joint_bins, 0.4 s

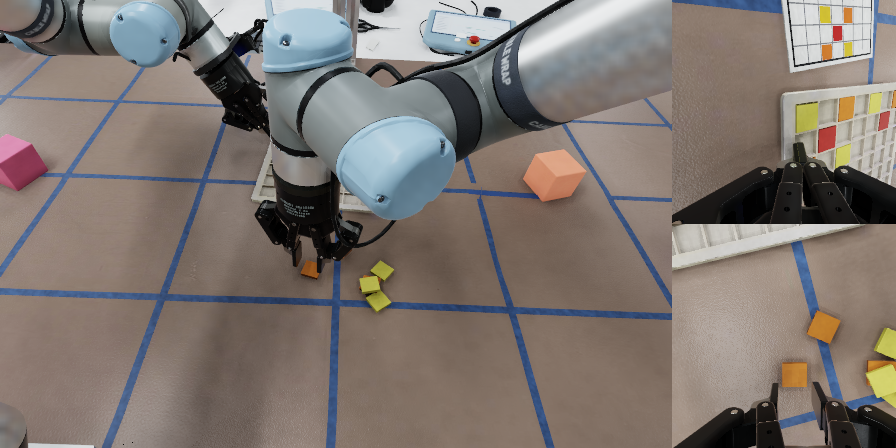R joints 125 -70 116 -137 -91 51, 357 38 37, 0 0 -100, -28 -96 0, 32. L joints -87 -130 -89 -54 58 8, 670 129 20, -4 -54 -84, -7 -83 55, 0. Camera 14 7 500, 67 -1 -75, 3 -100 3

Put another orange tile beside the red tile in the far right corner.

128 132 129 122 128 128 95 128 128 128 128 128 128 0
